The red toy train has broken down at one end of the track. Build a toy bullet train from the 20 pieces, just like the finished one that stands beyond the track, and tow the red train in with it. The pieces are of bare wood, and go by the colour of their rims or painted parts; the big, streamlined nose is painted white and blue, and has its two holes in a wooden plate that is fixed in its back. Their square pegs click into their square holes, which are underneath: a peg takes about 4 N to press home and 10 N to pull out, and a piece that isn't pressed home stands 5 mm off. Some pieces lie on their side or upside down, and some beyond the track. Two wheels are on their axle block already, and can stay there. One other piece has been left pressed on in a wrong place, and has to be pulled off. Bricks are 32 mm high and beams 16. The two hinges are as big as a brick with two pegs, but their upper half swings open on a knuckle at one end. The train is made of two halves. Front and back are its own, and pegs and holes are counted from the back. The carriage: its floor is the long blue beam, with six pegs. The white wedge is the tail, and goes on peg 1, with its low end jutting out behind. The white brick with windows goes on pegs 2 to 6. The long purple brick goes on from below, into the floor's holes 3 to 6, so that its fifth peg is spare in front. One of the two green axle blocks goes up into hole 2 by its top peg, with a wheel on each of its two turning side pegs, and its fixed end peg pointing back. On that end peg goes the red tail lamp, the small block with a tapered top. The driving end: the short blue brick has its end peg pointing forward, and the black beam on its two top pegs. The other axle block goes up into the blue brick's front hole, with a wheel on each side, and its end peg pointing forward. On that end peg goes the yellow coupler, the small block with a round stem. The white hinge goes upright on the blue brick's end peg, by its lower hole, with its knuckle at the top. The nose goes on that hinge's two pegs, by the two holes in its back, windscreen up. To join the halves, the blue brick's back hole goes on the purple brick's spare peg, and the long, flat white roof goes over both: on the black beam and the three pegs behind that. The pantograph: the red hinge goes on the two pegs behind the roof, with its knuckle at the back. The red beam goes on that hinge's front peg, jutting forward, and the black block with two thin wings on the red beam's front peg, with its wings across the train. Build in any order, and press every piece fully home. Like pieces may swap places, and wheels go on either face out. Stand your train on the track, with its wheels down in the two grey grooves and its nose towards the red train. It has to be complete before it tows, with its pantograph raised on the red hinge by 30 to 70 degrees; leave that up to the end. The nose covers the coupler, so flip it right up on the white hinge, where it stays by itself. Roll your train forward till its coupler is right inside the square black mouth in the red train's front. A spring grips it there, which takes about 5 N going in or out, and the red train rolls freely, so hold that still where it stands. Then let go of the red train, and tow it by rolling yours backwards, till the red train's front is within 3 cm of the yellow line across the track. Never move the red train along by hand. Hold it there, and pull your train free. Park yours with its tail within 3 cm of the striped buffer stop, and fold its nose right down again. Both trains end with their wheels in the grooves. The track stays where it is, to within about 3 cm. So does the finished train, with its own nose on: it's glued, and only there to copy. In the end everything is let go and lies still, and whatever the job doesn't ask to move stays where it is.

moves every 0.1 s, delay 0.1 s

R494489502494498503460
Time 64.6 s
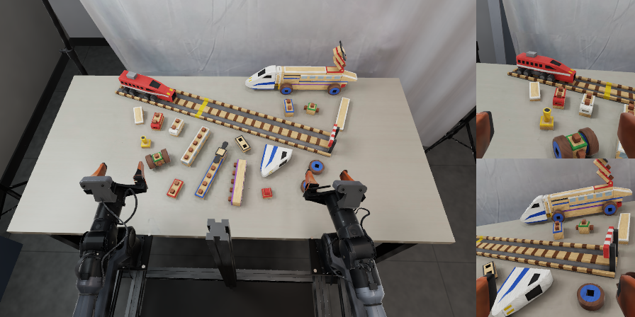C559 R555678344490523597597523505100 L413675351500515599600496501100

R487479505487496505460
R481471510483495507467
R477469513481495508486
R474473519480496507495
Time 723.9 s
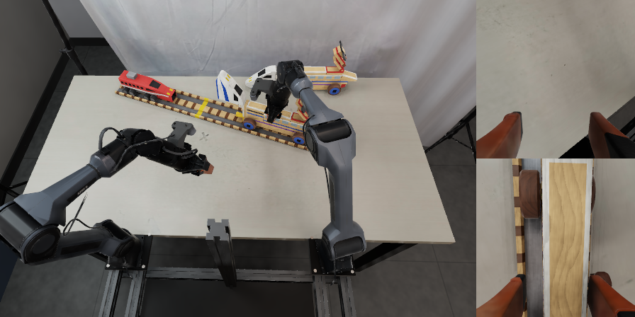C559 R524697414488598515537490592051 L470676350551584516580460454053

R501469497507499503500 L491503534506492503500
R505466494507499503500 L489503537506491503500
R509459492508499504500 L487503544508489504500
R509467496507499503500 L490502533506492503500
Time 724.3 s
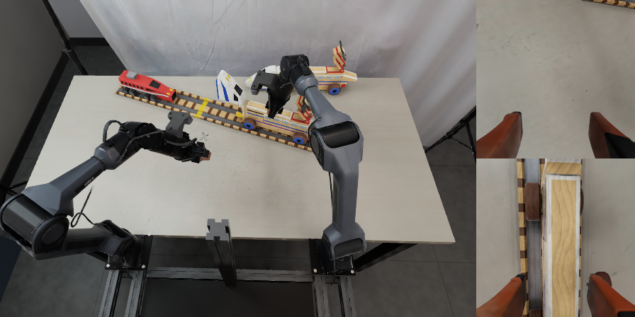C559 R524687412485597522538485591051 L467677361546584527585466460053

R511468495507499503500 L489501533507492503500
R514467493507498503500 L487501536507492503500
R516462491509498503500 L484501543509490504500
R513469495507498502500 L488501533507493503500
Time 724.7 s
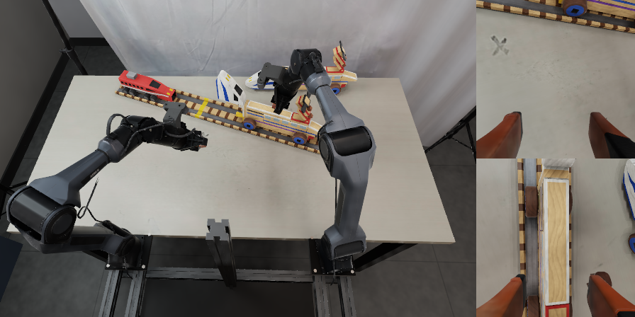C559 R527676410482594528538480590051 L463677372541583538590472466053

R514469494508498502500 L487500533507493503500
R516468493508498502500 L484500536507493503500
R520463491510497502500 L481499542509491504500
R515471494508498502500 L485499532507494503500
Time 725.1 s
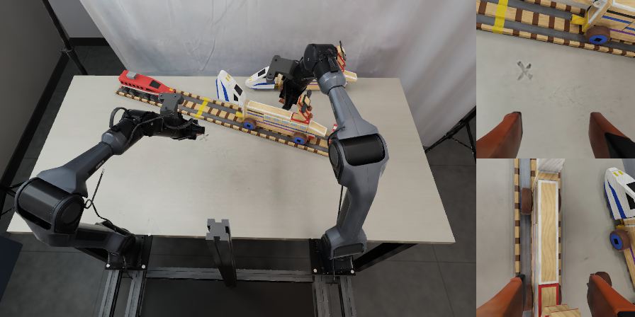C559 R531666407479591536537474589051 L459677383535581548593477472053

R520478492507497502500 L485499531507494503500
R527483490506497502500 L483498534508493503500
R534482488507496502500 L480498540509492503500
R526485492506497501500 L484498531508495503500
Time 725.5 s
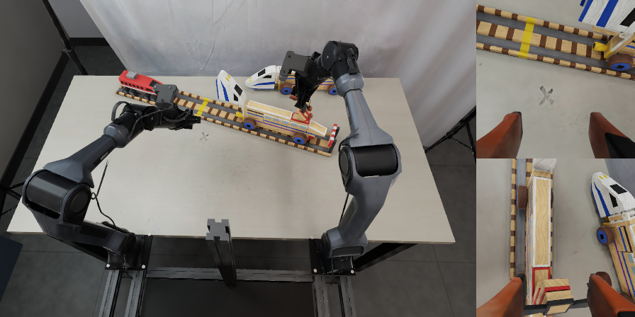C559 R538659404475588541535469588051 L454676394528577557596482477053

R525497493504497501500 L483498531508495503500
R528510491501497502500 L481497534509495503500
R533518490499497502500 L477497539510493504500
R525512494500497502500 L483497530508495503500
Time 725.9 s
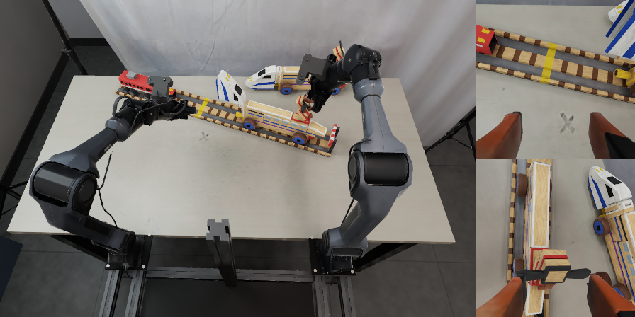C559 R548659400472586542534468589051 L448676404522573565597486482053

R520517496498498502500 L482497529508496503500
R517524497496498503500 L479496532509496503500
R519534497494499504500 L475496537510495503500
R514528498495499503500 L482497529508496503500
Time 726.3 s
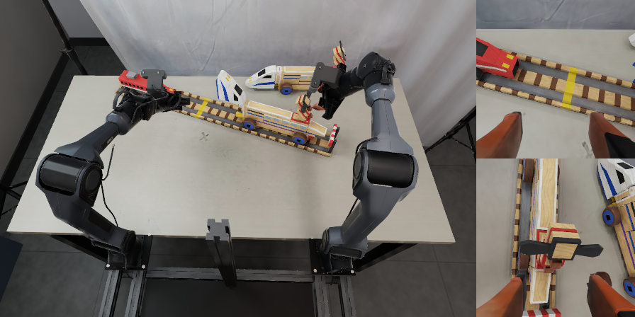C559 R554665398468587538533473590051 L442675414516567573599491487053

R513530500494499503500 L482497528508497503500
R512534501493499503500 L479496531509497503500
R514540501492500504500 L474495536511497503500
R511531500493500503500 L480497527509498502500
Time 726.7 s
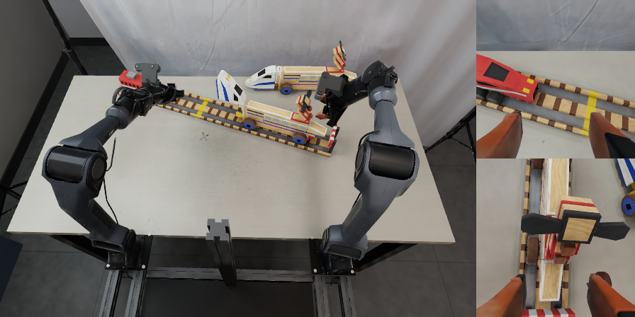C559 R558676397464588531533482592051 L435674424511560579599495490053

R511531501494500504500 L480497527509498503500
R512534502494500504500 L477497529510499503500
R514540502493500505500 L473496534511498504500
R511531502494500504500 L480497526508499503500
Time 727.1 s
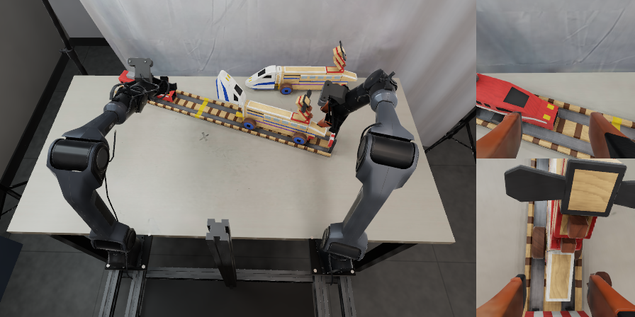C559 R562687397459588524534491593051 L427674433507553585600498493053

R507528503496500503500 L479499525509500503500
R504529504497500503500 L476500527510501504500
R503532506497500503500 L471500531511502504500
R503525504498500503500 L479500523508502502500
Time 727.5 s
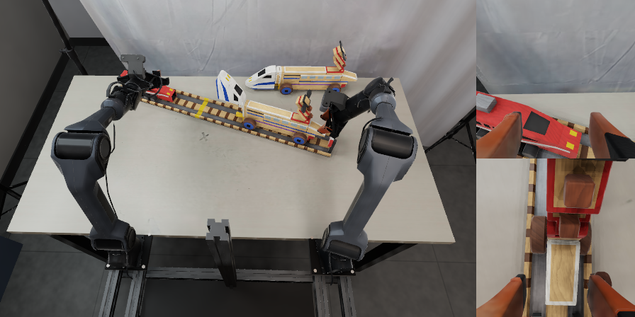C559 R564697398456588519535497594051 L419674442504544590600502494053

R503514502 L479502522508503502500
R502505500 L475505523510504501500
R501502500 L471507527511505502500
R501502499 L478506519508504501500
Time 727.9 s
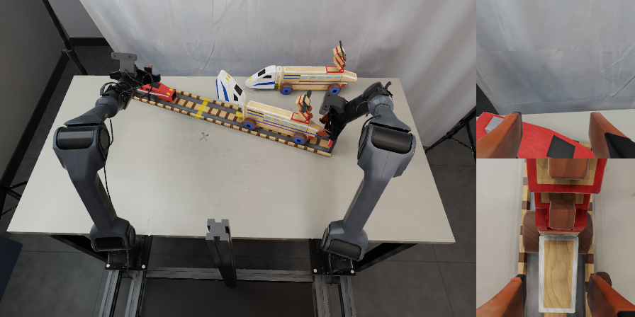C559 R564701399454587518536499593051 L411676450506535593600504492053

R501502499 L478510515507506501500
R502502499 L475514514508508500500
R502501500 L474518516509510500500
R501501500 L480515511506507500500
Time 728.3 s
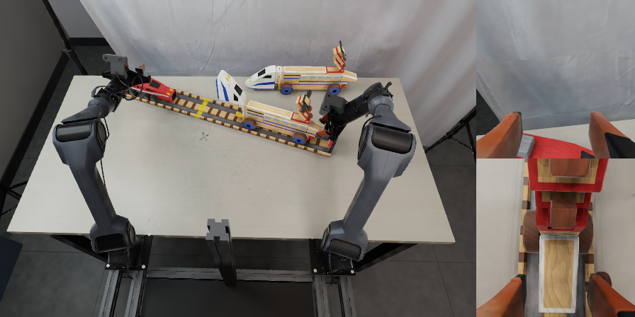C559 R564702399454587518535499594051 L402680456511527596599507486053

L481519505504508498500
L482520501504510497500
L485521500504511497500
L484522498502509497500
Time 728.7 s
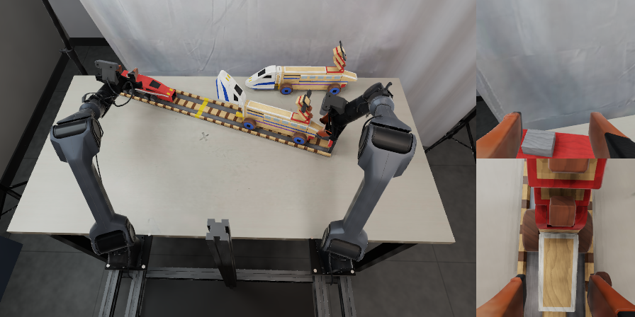C559 R565702399454587518535499594051 L395685458519523596598506479053

L490515499502506498500
L495512501501506498500
L498511502501506498500
L499511502501505498500
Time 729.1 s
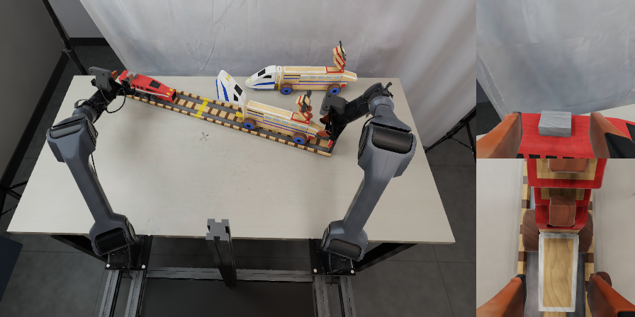C559 R565702399454587518535499594051 L389692457526520594596504472053

L500511502500505498500
L498510501500504498500
L498510501500504498500
L498510501500503498500
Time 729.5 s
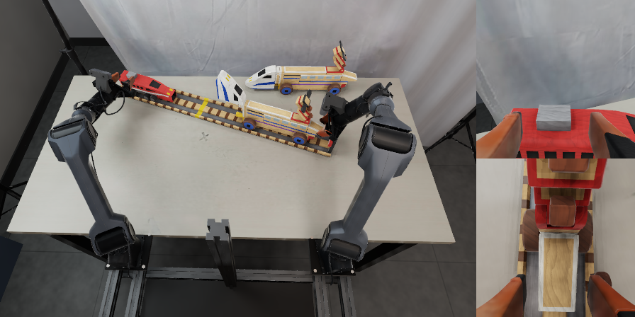C559 R564702399454587518535499594051 L388695458531520593595503468053

L499509501500503498500
L500507501
L501504501
L501502500
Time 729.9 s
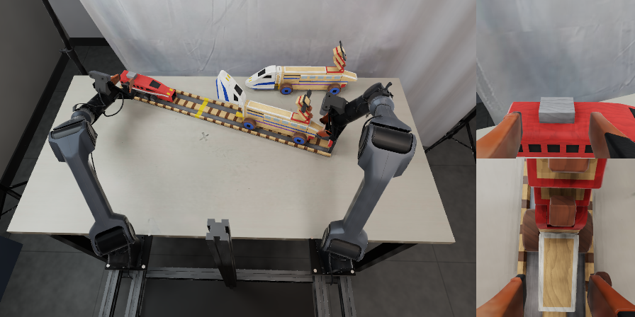C559 R564702399454587518535499594051 L388698458534519592594502466053

hold
hold
R496508501 L504502508
R493513503 L505503514
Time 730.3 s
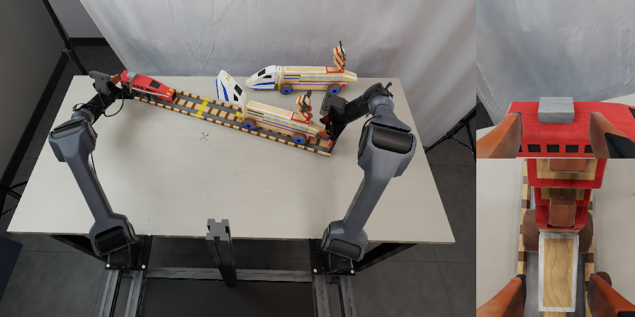C559 R564702399454587518535499593051 L388698458534519592594501465053

R492516503 L506504516
R491515503 L507505515
R491512503 L509506513
R493508503 L508506510
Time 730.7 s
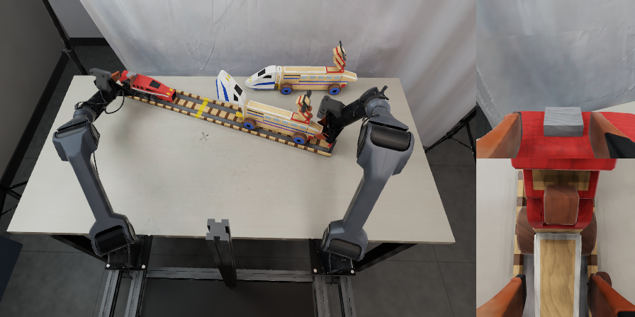C559 R563707400454587518537499593051 L388698463534518592594501465053

R493506502 L507505509
R493506502 L506505509
R493507502 L506505510
R493507502 L506505509
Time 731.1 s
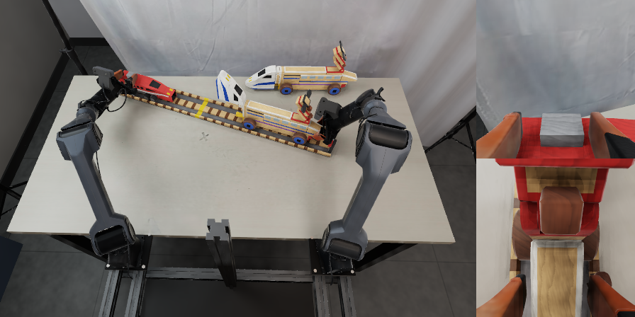C559 R562709400454587519537499593051 L389698465534518592594501465053

R494505501 L506504507
R495503501 L505504505
R496501500500499500467 L504504503
R497500500500499500467 L503504502
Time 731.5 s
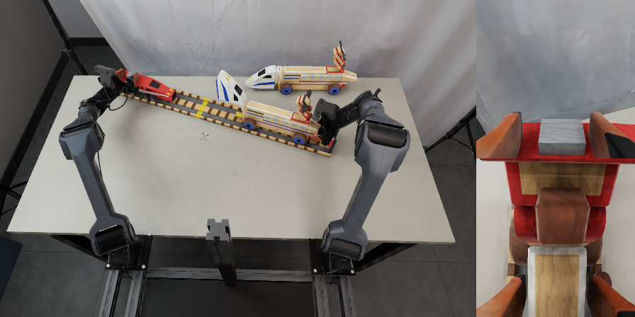C559 R561711401454587519537499593044 L390699467534518592594501465053

R497500500500499500481 L503504502
R498500501500499500487 L503503502
R498500500500499500487 L503502502
R498500500500499500487 L502501501
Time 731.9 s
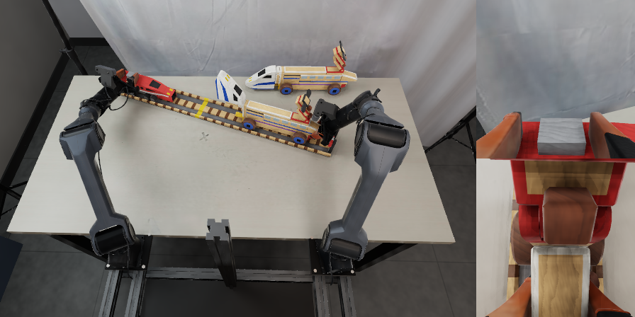C559 R561711401454587518536499593031 L390699467534519592594501465053

hold
hold
hold
hold
R495500502 L500500500500500500466
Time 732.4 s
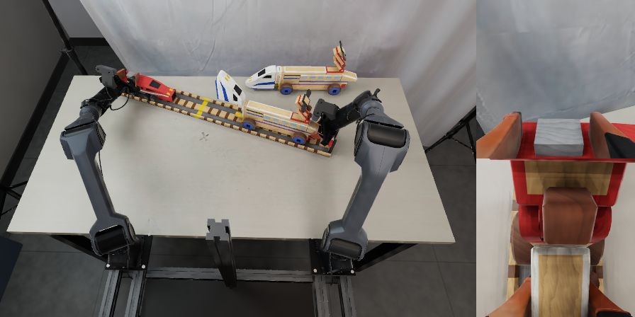C559 R561711401454587518536499593031 L391700468534519592594501465053

R491500503500500499490 L500500500500500500466
R482500506 L500500500500500500480
R477500508 L500500500500500500487
R469499511 L500500500501500500487
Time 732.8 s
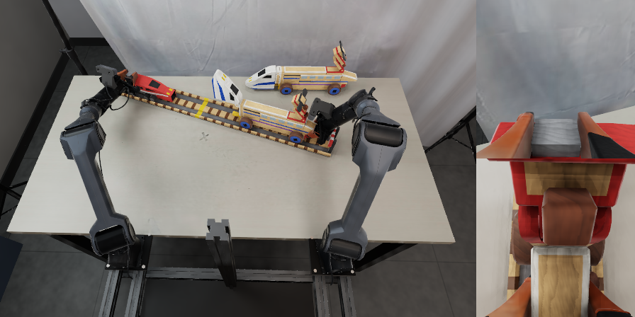C559 R557711402455587518536499593031 L391700468534519592594501465034

R464499513 L500501500500500500487
R474499510
R473499510
R469499511501501500490
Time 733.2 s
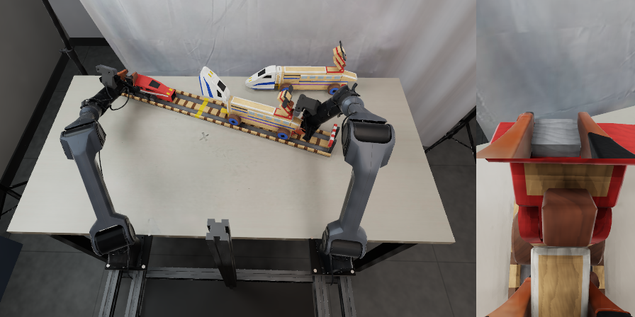C559 R546711406455587518536499593031 L391700468534519592594501465034

R468499513
R464499514
R463499515
R466499514
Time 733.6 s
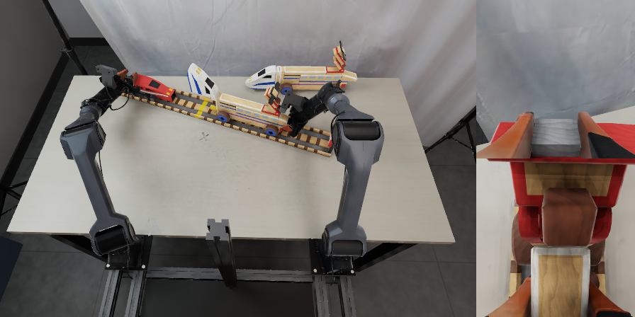C559 R535711410455587518536499593031 L391700468534519592594501465034

R465499514
R463499515500500500490
R465499514
R465499513
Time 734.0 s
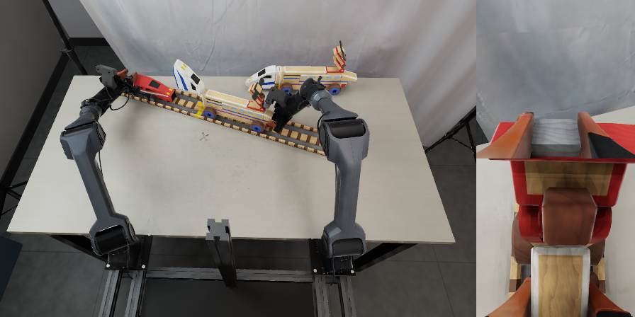C559 R522711415454587518536499593031 L391700468534519592594501465034

R468498513
R472499512
R480499509
R485499507
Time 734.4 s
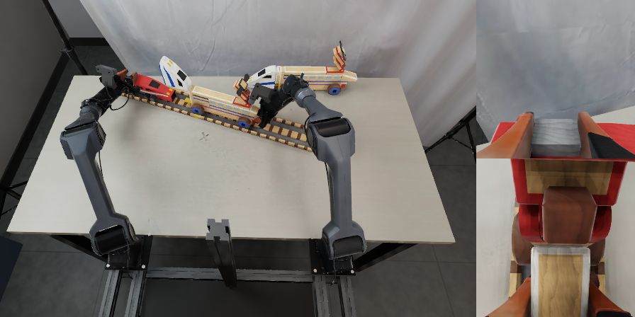C559 R510711420454587518536499593031 L391700468534519592594501465034

R488499506
R490499505
R492499505
R494499505
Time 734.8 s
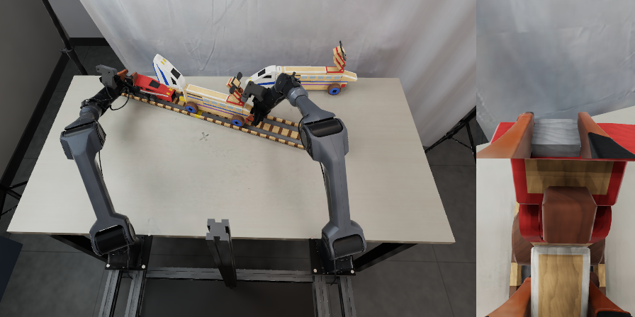C559 R505711422454587518536500593031 L391700468534519592594501465034

R496499504
R496499504
R496500504
R499500503
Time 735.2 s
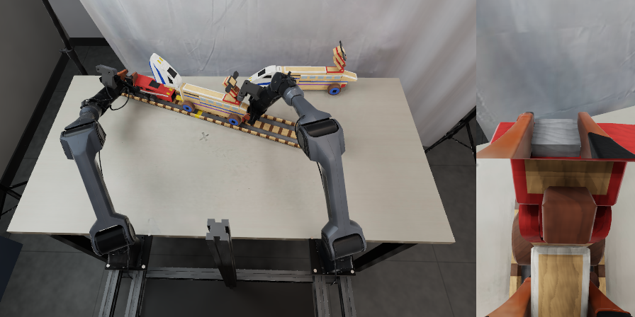C559 R502711423454587518536500593031 L391700468534519592594501465034

R501499502501501499490
R502500502
R503500501
R503500500
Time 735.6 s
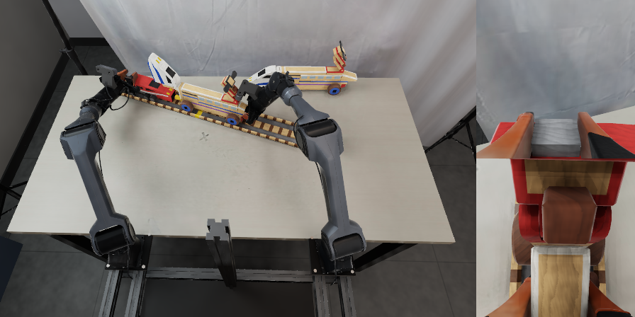C559 R501711423454587518536499593031 L391700468534519592594501465034

R503500500
R503500501
R503500501
R503500500
R503500500
R502500500
R502500500
R502500500
R502500500
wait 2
R493500502
R485500504499499501490 L500501501
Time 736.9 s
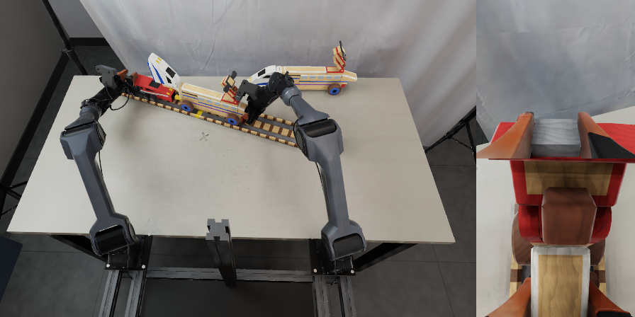C559 R501711423455587519536499593031 L391700468534519592594501465034

R481498506 L505501500
R479497506500499502490 L511501499500502500490
R478497506 L516502499
R478496505501499503490 L520502498500504500490
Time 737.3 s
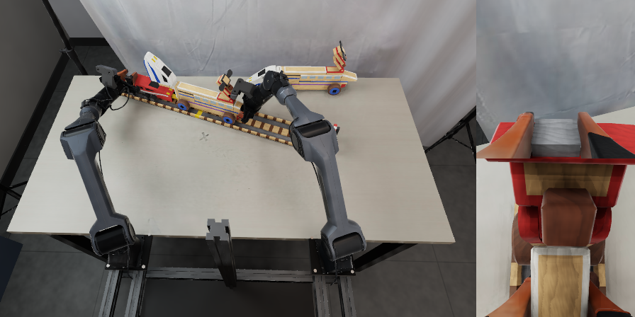C559 R496711425455587518536500593031 L391700468534519592594501465034

R476495505501499503490 L523501498500505500490
R471494505502499504490 L527501498500506500490
R472495504502500504490 L527502498499506500490
R475495503503500504490 L526502498499506500490
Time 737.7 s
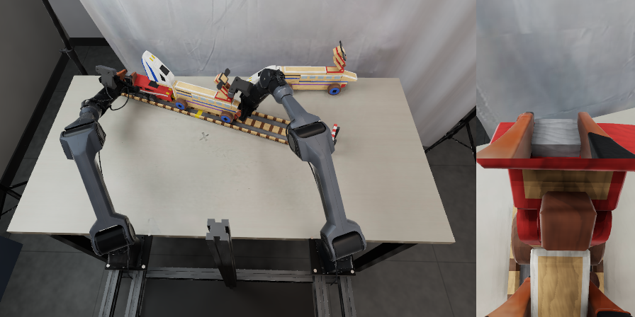C559 R494711426456588517536500593031 L390699468533518593594501466034

R485496501502500504490 L520502499499505500490
R490497500502499504490 L516502499499504500490
R493498500502499503490 L513502500499503500490
R494498500501500503490 L511501500
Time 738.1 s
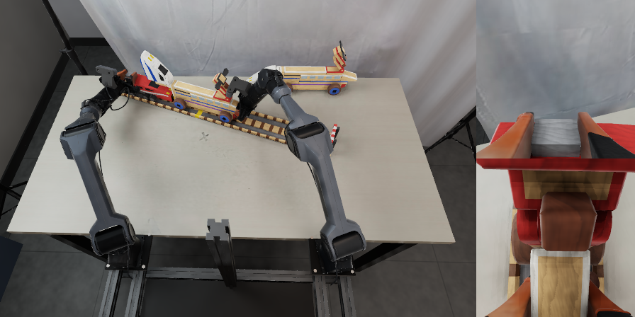C559 R494711426456588517536500593031 L390699468533518593594501466034

R496499500501500503490 L508501500
R498499500 L505501500499502501490
R500500499 L502501500499501501490
R502501499500499502490 L499501500
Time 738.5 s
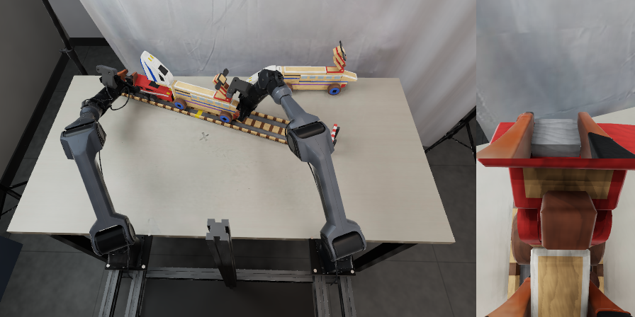C559 R494711426456588518536499593031 L391699468534519592594501466034

hold
hold
hold
hold
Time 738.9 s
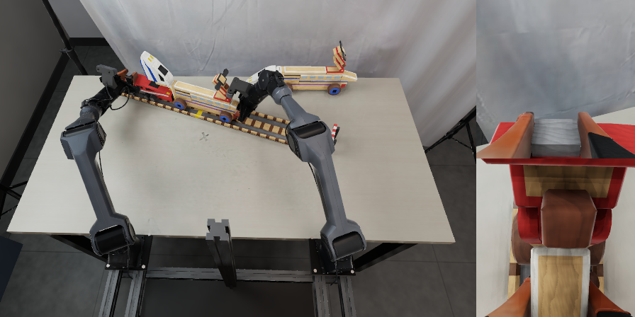C559 R494711426456588519536498593031 L391699468534519592594500465034

hold
hold
hold
hold
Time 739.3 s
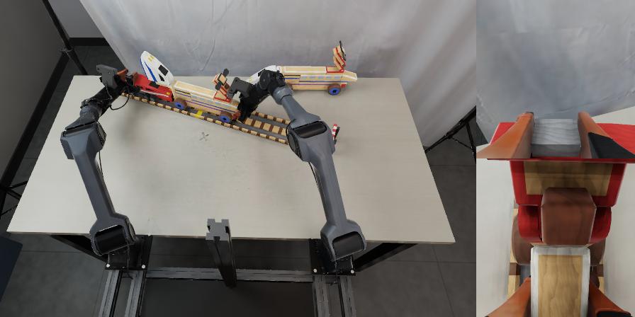C559 R494711426454587519536499593031 L391699468534519592594500465034

hold
hold
L499501500500499500534
L499501500500499500534
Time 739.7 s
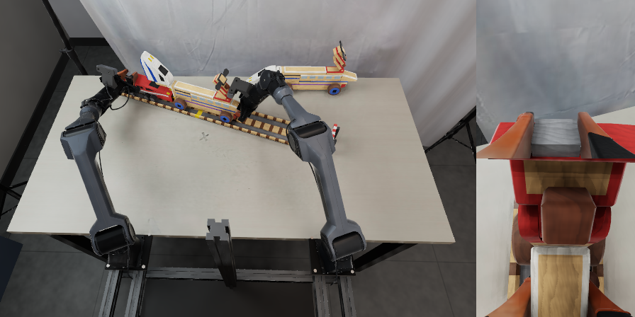C559 R494711426454587518535499593031 L391700468534519592594501465038

L499500500500499500524
L500498500501499500505
hold
hold
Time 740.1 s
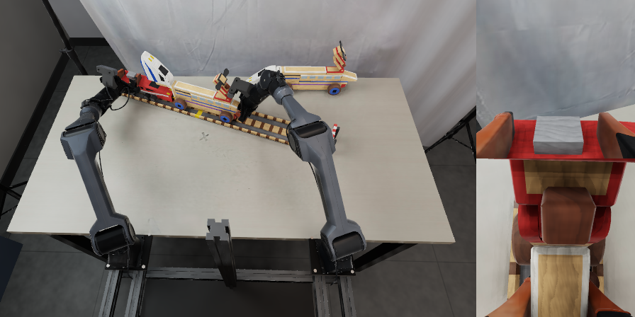C559 R494711426454587518535499593031 L391700468534520592594501465066

hold
hold
hold
L500494500
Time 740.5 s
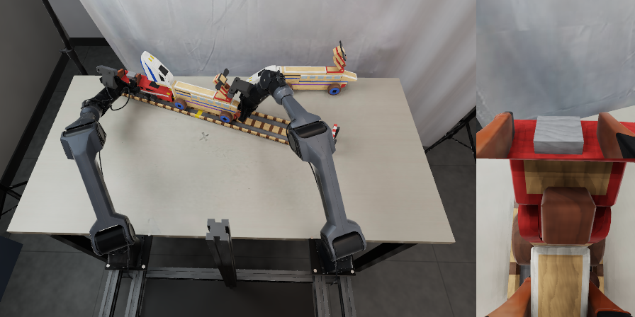C559 R494711426454587518535499594031 L391700468534519592594501466066

L500490499
L500484498
L500478497
L500475498
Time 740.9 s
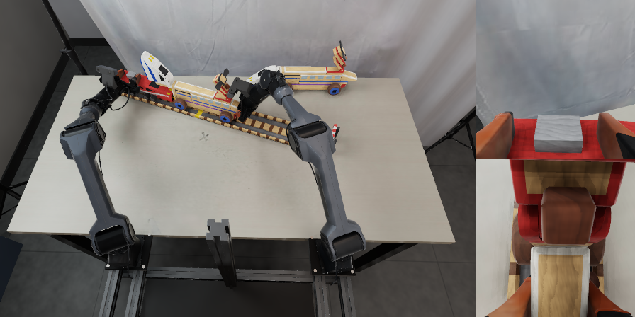C559 R494711426454587518535499594031 L391699467533520592594501466066

L499476498
L499483499
L498489499
L498493499
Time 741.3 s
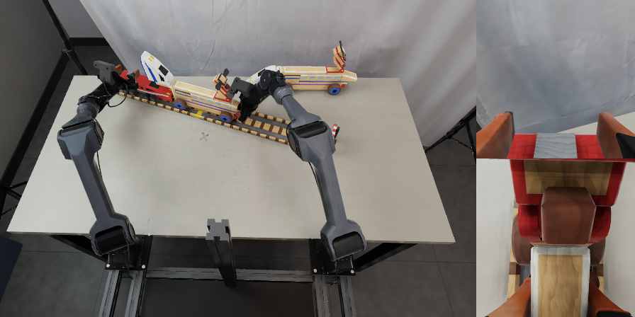C559 R494711426454587518535499594031 L391694467533520592594502466066

L498494499
L498493500
L498492500
L499492500
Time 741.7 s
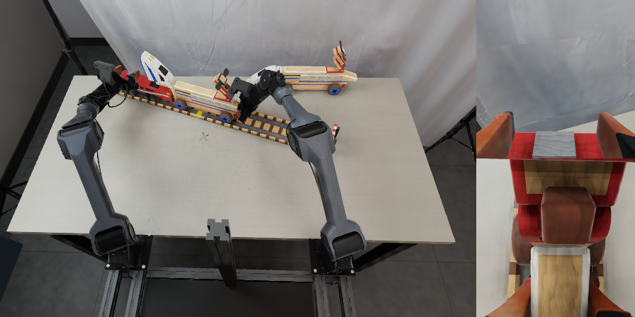C559 R494711426454587518535499594031 L391694466534520592594501466066

L500493501
L500495501
L500497501
hold
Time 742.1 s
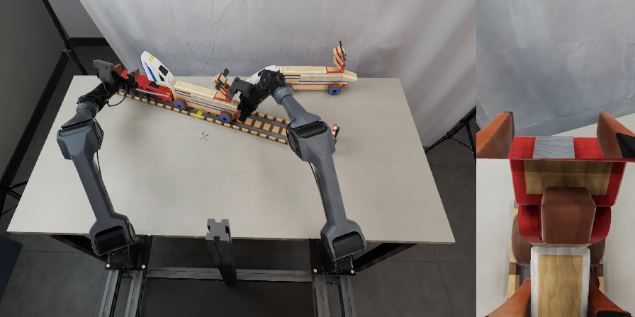C559 R494711426454587518535499594031 L391693467534520592594501465066

hold
hold
R505500498
R510500496
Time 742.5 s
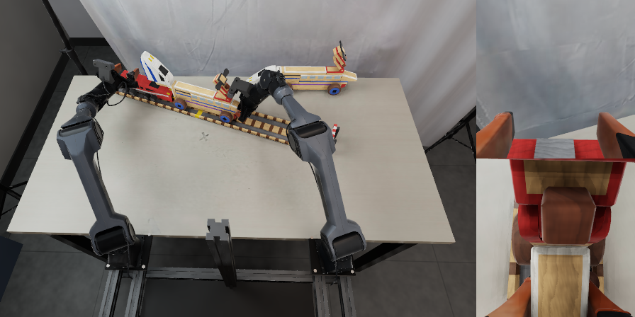C559 R494711426454587518535499594031 L391692467534519592594501465066

R518501492
R525501490
R534501488
R540502487
